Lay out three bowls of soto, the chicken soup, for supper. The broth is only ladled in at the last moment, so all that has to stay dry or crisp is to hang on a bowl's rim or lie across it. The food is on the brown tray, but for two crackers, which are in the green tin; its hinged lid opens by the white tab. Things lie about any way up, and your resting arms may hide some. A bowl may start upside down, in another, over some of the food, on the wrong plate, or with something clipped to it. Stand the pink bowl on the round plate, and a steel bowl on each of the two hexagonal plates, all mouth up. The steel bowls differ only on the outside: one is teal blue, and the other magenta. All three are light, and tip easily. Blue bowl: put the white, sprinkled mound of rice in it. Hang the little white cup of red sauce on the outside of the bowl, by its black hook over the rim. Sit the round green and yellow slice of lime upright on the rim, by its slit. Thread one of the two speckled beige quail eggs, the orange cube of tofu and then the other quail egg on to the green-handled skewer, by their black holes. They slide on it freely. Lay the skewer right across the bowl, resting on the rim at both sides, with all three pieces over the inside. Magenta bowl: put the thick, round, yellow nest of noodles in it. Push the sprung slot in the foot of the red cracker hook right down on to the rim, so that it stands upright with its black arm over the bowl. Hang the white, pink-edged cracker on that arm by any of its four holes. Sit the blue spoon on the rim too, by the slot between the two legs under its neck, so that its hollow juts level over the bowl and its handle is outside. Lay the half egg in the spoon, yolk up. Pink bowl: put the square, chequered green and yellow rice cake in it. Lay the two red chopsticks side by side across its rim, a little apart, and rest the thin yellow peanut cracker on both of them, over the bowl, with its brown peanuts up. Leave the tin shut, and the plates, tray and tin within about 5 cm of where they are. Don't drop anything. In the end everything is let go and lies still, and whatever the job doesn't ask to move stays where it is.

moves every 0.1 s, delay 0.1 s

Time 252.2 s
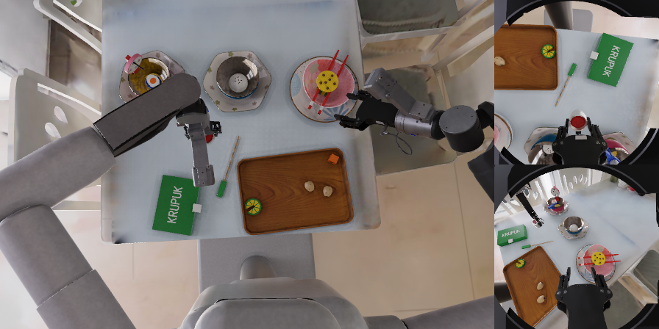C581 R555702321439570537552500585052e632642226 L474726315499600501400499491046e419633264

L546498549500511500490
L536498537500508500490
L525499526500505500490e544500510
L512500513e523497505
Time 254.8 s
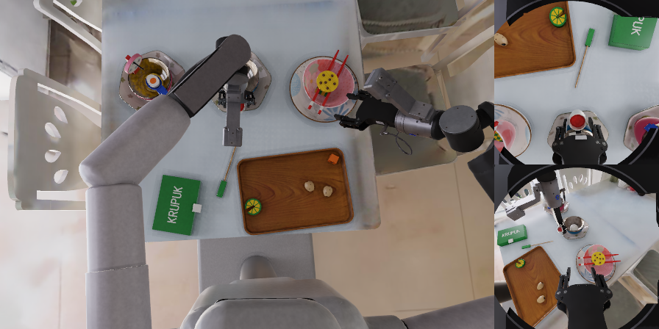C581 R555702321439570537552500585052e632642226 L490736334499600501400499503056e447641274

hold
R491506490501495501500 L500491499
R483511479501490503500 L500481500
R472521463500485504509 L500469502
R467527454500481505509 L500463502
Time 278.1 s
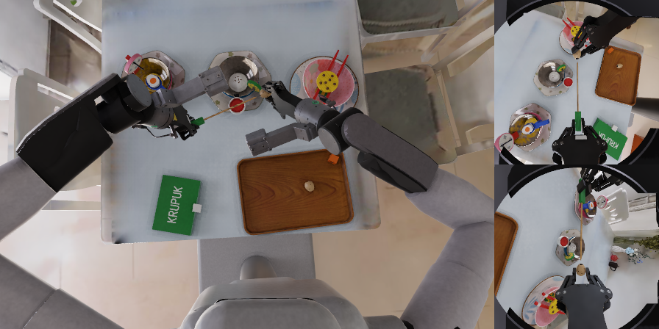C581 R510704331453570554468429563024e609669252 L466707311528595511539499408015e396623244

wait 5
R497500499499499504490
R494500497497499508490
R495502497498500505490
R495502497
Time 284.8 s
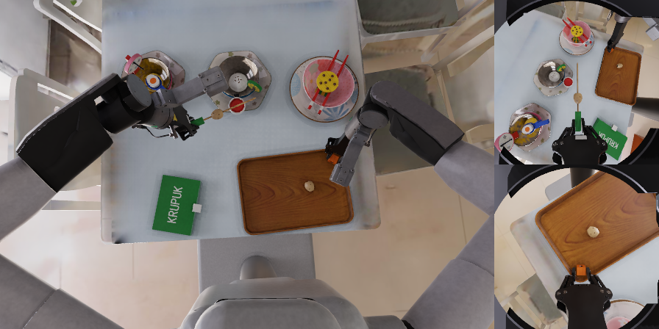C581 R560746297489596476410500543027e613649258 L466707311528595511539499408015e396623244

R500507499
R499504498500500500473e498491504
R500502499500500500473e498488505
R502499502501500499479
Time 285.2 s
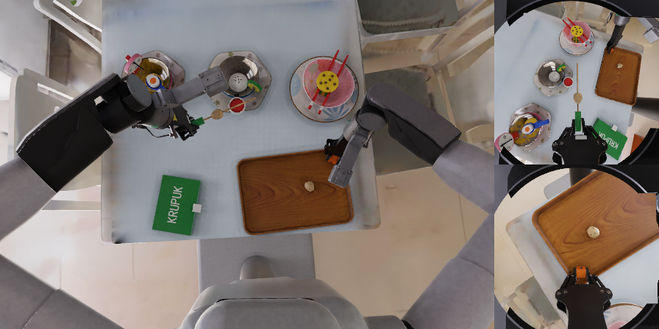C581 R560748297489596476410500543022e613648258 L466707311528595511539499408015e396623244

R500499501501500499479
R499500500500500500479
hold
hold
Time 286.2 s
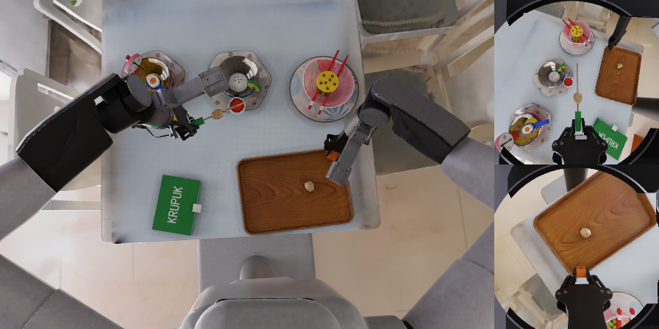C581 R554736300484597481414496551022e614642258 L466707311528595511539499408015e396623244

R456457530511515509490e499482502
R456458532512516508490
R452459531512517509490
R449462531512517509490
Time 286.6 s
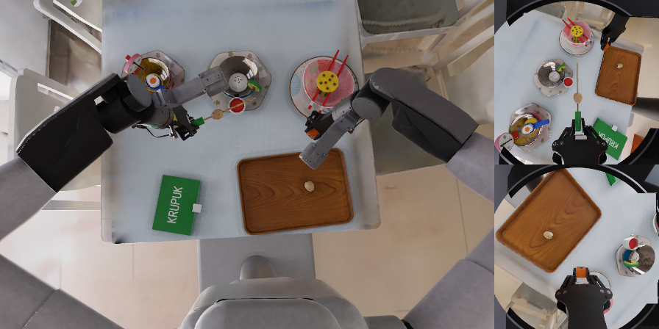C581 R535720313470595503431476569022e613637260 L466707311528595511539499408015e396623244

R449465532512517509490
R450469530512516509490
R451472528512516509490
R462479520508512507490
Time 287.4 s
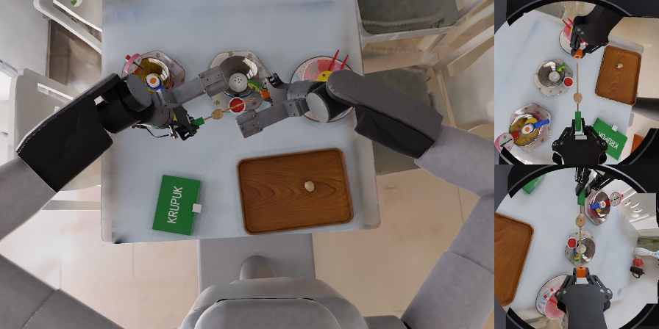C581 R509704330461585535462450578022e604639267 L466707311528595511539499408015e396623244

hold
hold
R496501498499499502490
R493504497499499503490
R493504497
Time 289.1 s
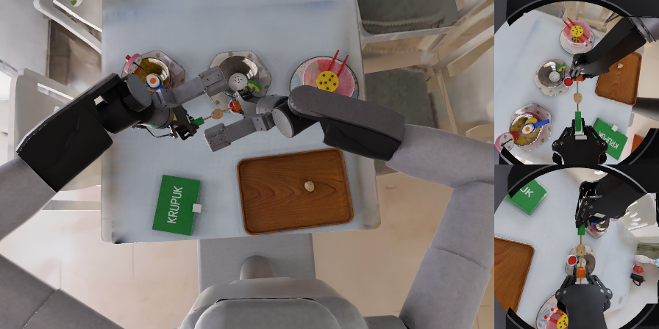C581 R490706322459584534463450578022e593642273 L466707311528595511539499408015e396623244

R480500491e486509505
R488500494499500501514
R496500498499500500512
R500500501500500500510
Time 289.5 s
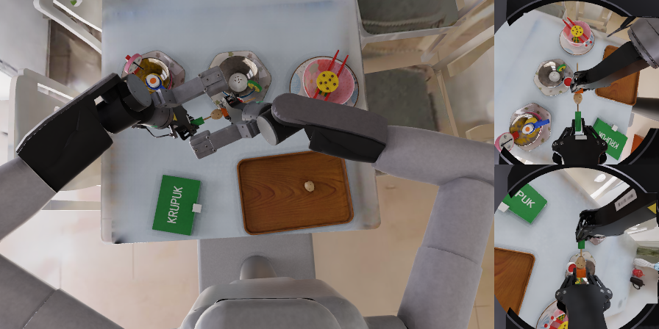C581 R485706320458584534463450578031e590644274 L466707311528595511539499408015e396623244

hold
hold
hold
R503491498
R506482496
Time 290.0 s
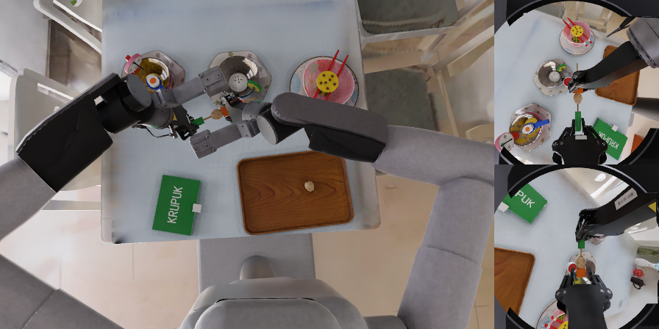C581 R485706319458584533463450578032e590643274 L466707311528595511539499408015e396623244

R509470494
R511464493
R513458491
R516456490500499500500
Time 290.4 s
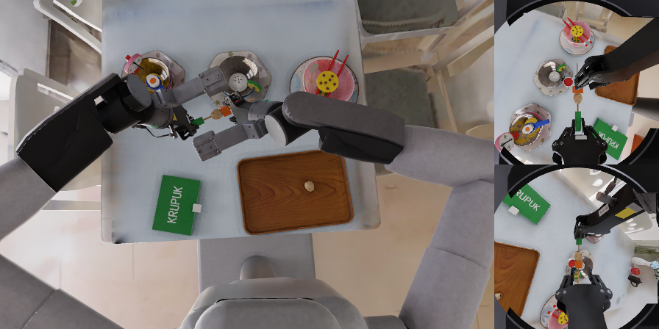C581 R490693316458585533463451579032e595638272 L466707311528595511539499408015e396623244

R523481486499487496508
R529507483498476492508
R536525481496474489505e520500487
R535526482496474490500e516502490
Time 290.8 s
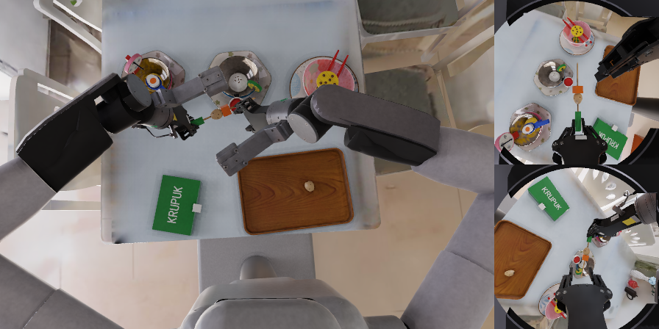C581 R500692308459590518436458565040e602633268 L466707311528595511539499408015e396623244

R534529481495474490500
R535530480496474490500
R534532480496474490500
R534534480495474490500
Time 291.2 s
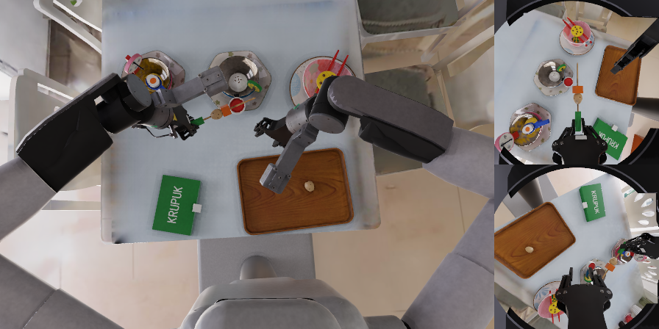C581 R513703299469595498410472535040e605634266 L466707311528595511539499408015e396623244

R534536480495473490500e496493502
R533537479495473489500e493491504
R534538480496473489500
R533539480496472490500
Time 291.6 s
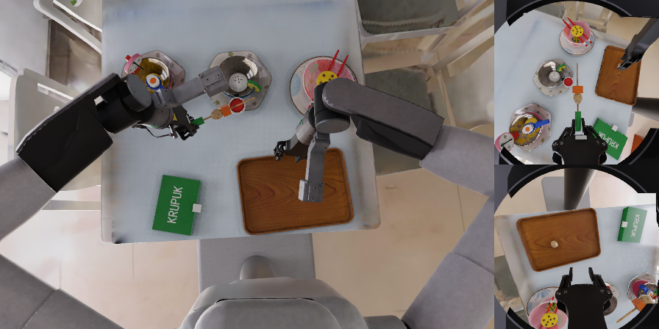C581 R527718291488598483401487496040e603634267 L466707311528595511539499408015e396623244

R532540478495473489500
R530539478495474490500e485501509
R523530482496480493500e486495508
R519520489498487494500
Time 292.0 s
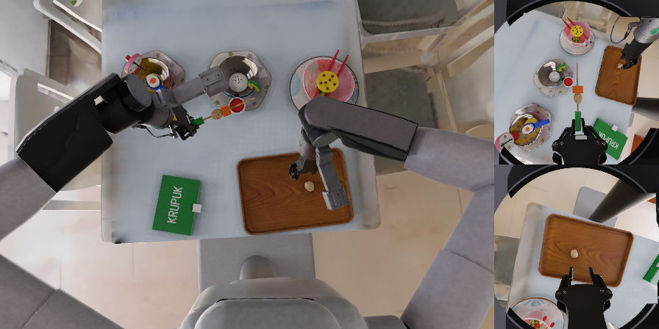C581 R539733282508597476408498461040e600636270 L466707311528595511539499408015e396623244

R509509496499494497500
R502503497
hold
hold
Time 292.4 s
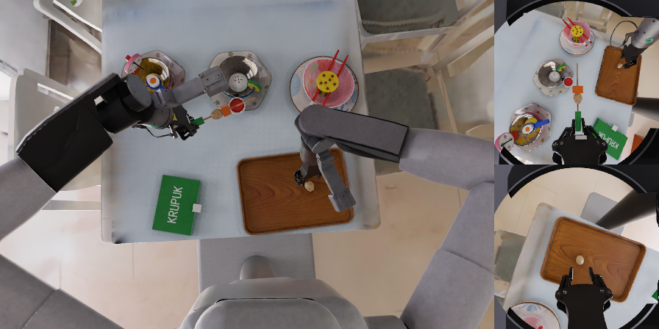C581 R541735282512596476410500457040e599636270 L466707311528595511539499408015e396623244

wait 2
R502511496503499501500
R503521493507498503500
R502523489504499503500
R502520491e500504500
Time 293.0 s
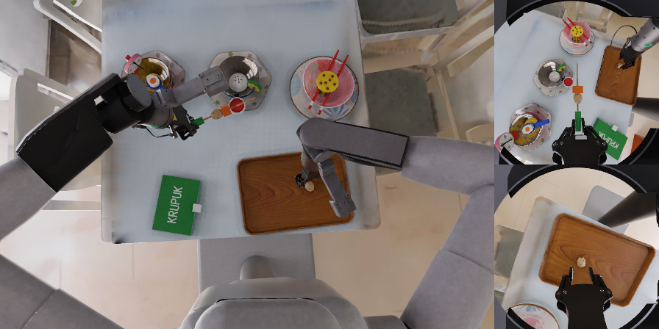C581 R542742280510598482411501454040e600639269 L466707311528595511539499408015e396623244

R501514495e495498503
R503510499
R500507501
R500507499
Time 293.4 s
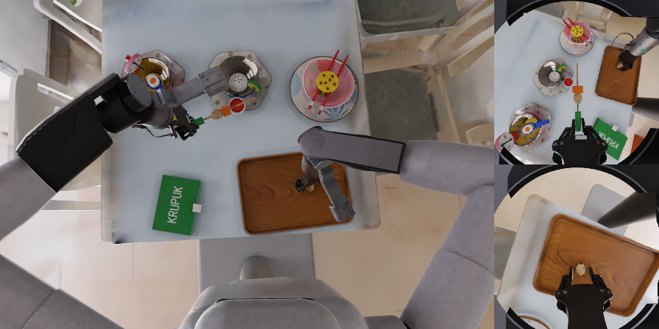C581 R542746279510598482411501455040e600640269 L466707311528595511539499408015e396623244

R500505499500500500487
R501503499500500500487
R500501500500501500464
R500500500500501500471
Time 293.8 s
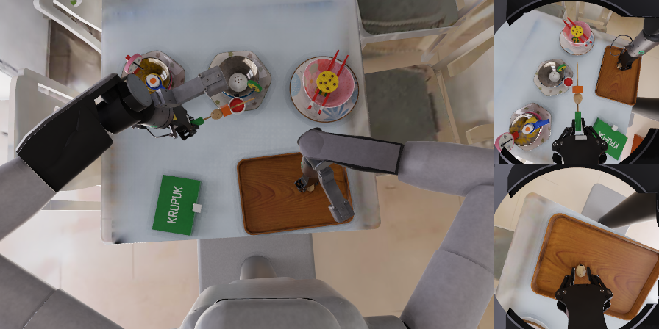C581 R542748278510598482411500455024e600641269 L466707311528595511539499408015e396623244

R500500500500500500477
R500500500500500500477
R500500500500500500477
hold
R500487501501501500490
R499474502501502500490
R491468517502512505490
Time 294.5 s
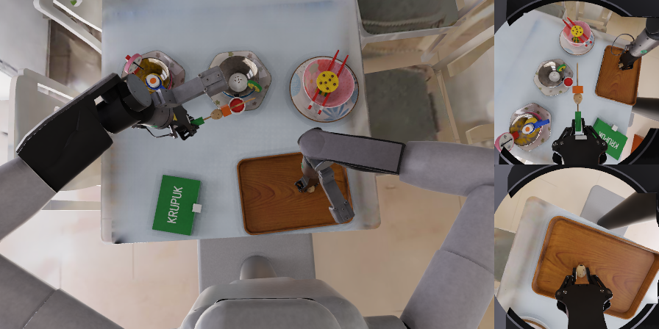C581 R542743277510598481410500456024e601639269 L466707311528595511539499408015e396623244

R483468530504522508490
R481468538505527510490
R480468539505528510490
R480469539504529511490
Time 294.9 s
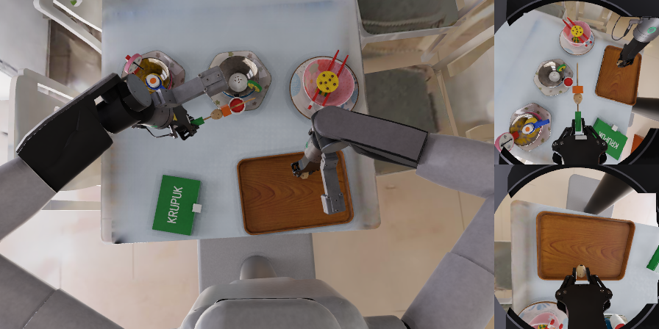C581 R534731289491598485401489490024e605633266 L466707311528595511539499408015e396623244

R479469539504529511490
R480472539504529510490
R479473538504528511490
R480475537504528511490
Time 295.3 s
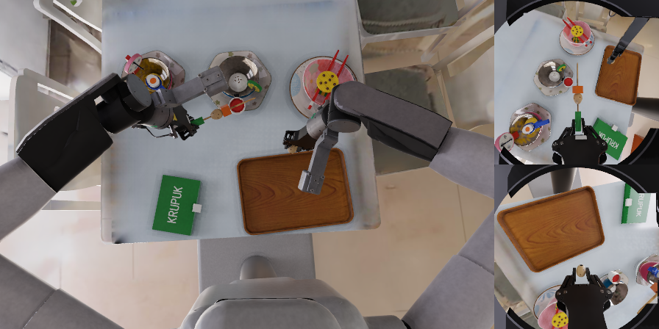C581 R525720304471596498409473531024e608632264 L466707311528595511539499408015e396623244

R481477537504529510490
R480479536504529510490
R479481535504528511490
R479483533503527510490
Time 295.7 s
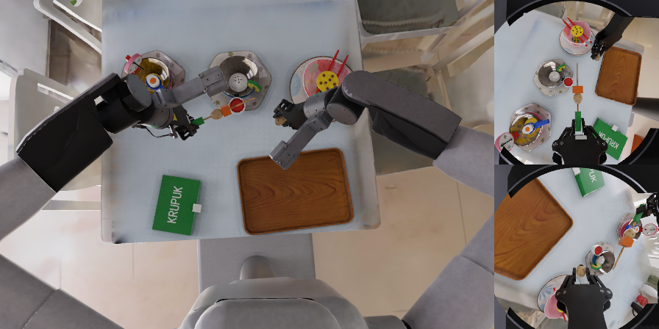C581 R517711320460590519435458564024e608633264 L466707311528595511539499408015e396623244

R479484531503526510490
R483488524503519508490e494514505
R489492516501513505490e495513504
R494497507500507503490
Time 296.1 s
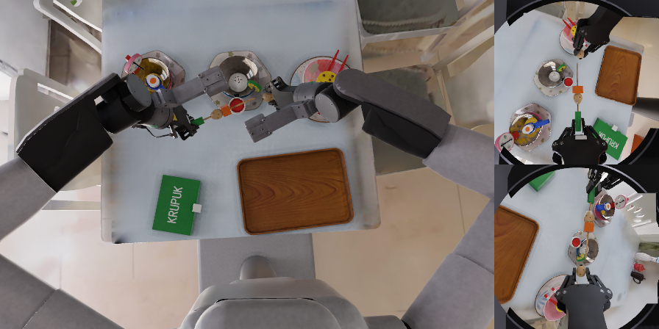C581 R511706330459585533461450578024e606636266 L466707311528595511539499408015e396623244

R497498502
hold
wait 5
R497500499501500499490
R494499497501499497490
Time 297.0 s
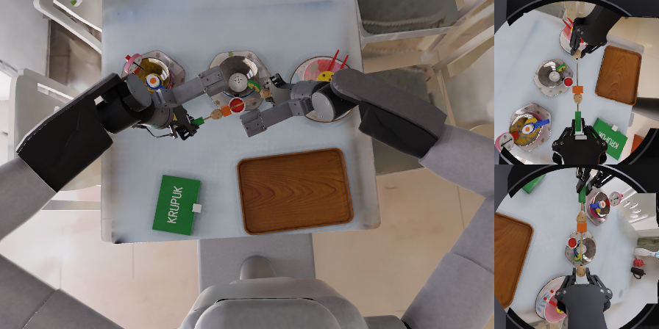C581 R510706331459584535464450578024e605637266 L466707311528595511539499408015e396623244

R491499495
R492499496
R494501497
R494501497
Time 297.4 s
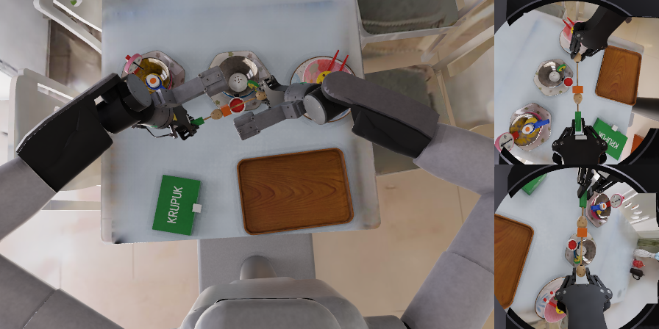C581 R507705330460585535462450578024e603637268 L466707311528595511539499408015e396623244

R490501496
R487501494
R483501492
R481501491
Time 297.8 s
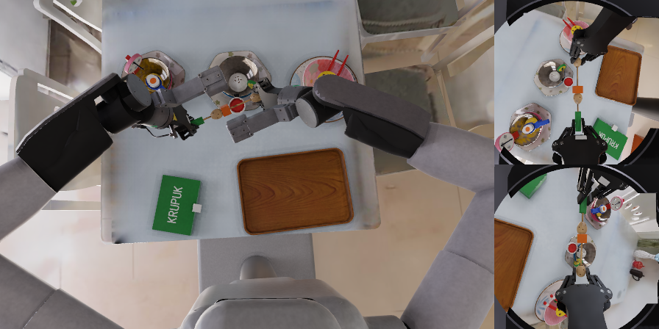C581 R503706328461585535462450578024e600637270 L466707311528595511539499408015e396623244

R480501490
R480501490
R480501491
R481501492e488508506
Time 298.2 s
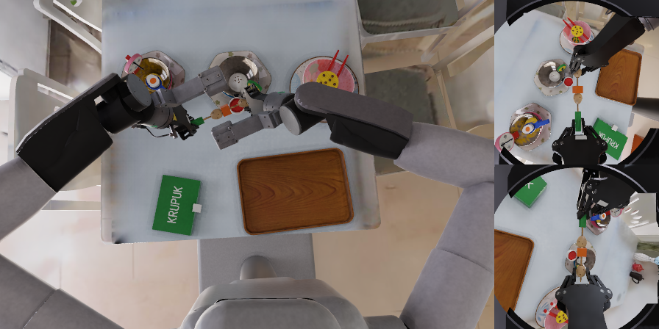C581 R495706324460585535462450578024e596638272 L466707311528595511539499408015e396623244

R489500495500500500514e494507503
R496501497500500501512
R500500499500500500509
hold
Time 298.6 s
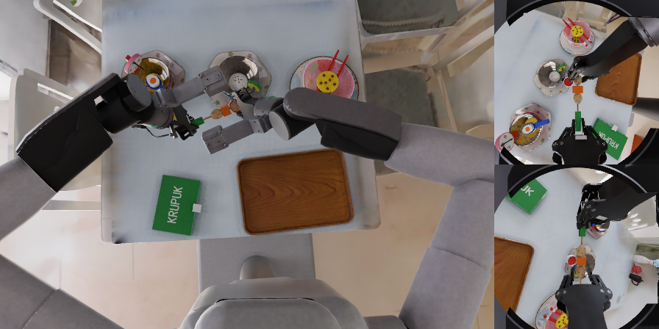C581 R492706323460585535462450577035e594639273 L466707311528595511539499408015e396623244

hold
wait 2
R503492499
R505484496
R506476495
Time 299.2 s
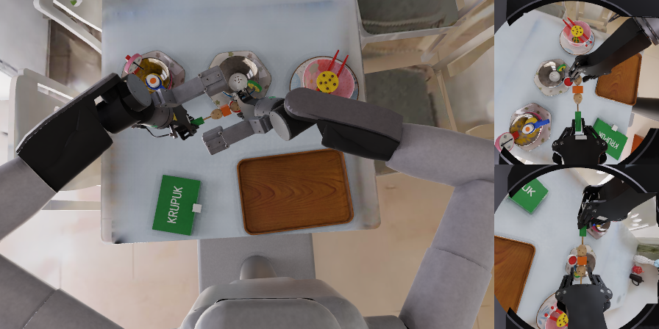C581 R493704322460585535461450578035e595638272 L466707311528595511539499408015e396623245

R507473495
R510466494 L503504514
R512461492 L506509528500501501490e520498523
R509466494 L508518545499500502490e532503535
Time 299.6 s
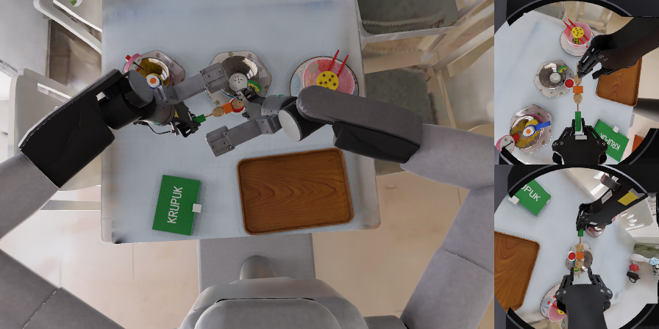C581 R497691318461585534461451578035e598633270 L468708316528595511538499408015e401623249

R507473496e508495495 L509525555499500503490
R504486498e505500497 L509533557
R500495500 L508537552499499502490
L504531538
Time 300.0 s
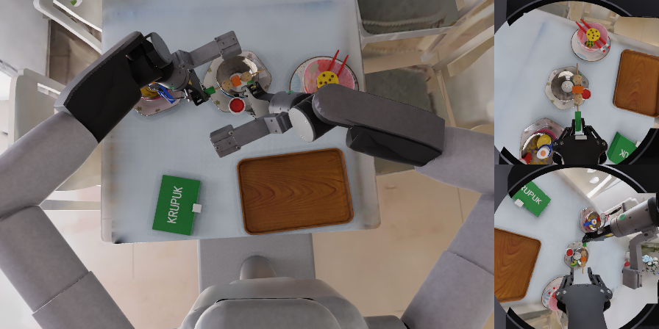C581 R498684317460585535462450577035e601630269 L472719338527596509538499407015e416627263

L503522526
L500512513
L498505504
L498502500
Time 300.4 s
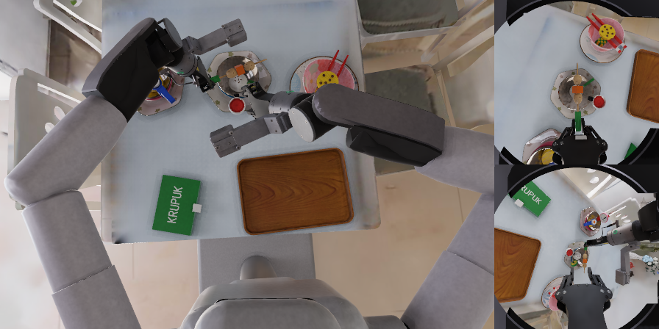C581 R498684317460585535462450577035e601630269 L474724344526596509538499408015e425632268

L497501501
L498501501
L498501501
L498501500
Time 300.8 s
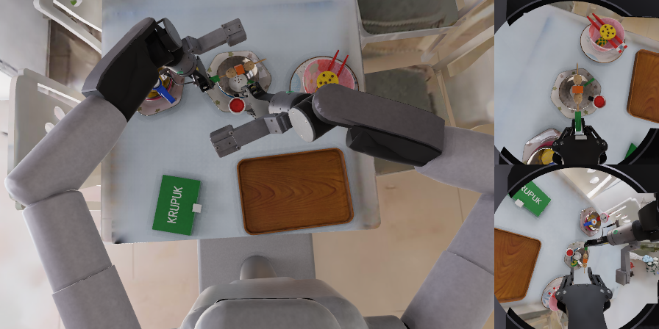C581 R498684317460585535462450577035e601631269 L474724345526596509538499408015e425633268

L498501500
L498501500
L498501500
L498501500
L498501500
L499508501
L501515503
L501516502
L501513501
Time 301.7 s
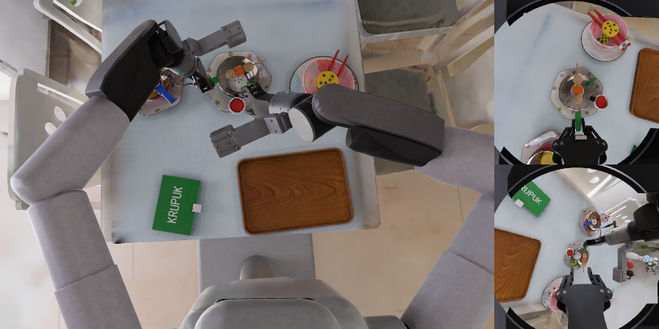C581 R498684317460585535462450577035e601631269 L474728345526596509538499408015e426635269

L500511501
L500511500
L501509500
L500507500
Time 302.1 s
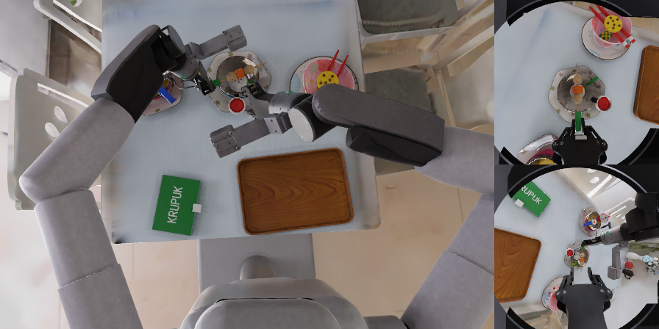C581 R498684317460585535462450577035e601631269 L474733345525596509539498408015e427637269

L500503501
hold
L500500501500500501514
L501500500500500501512
